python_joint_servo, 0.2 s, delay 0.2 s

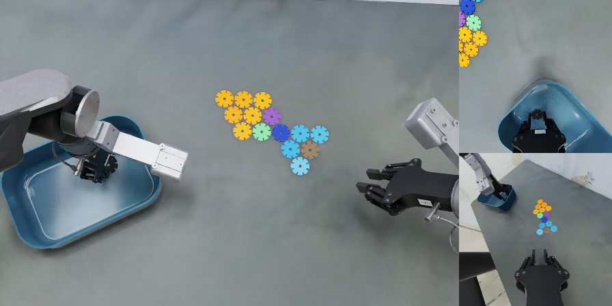R joints -20 61 7 -117 37 48 45, 336 -215 119, 26 59 -76, 74 -63 -23, 21. L joints -72 49 101 -98 -1 34 -62, 377 200 15, 0 0 -100, -96 27 0, 30. Camera 173 5 848, 26 -1 -96, 3 -100 2
right.servo_j([-0.345, 1.061, 0.122, -2.042, 0.638, 0.836, 0.791])
right.gripper.move(0.021)
left.servo_j([-1.250, 0.856, 1.770, -1.714, -0.009, 0.592, -1.088])
left.gripper.move(0.030)

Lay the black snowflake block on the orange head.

right.gripper.move(0.020)
left.servo_j([-1.386, 0.917, 1.737, -1.832, -0.026, 0.634, -1.236])
left.gripper.move(0.022)
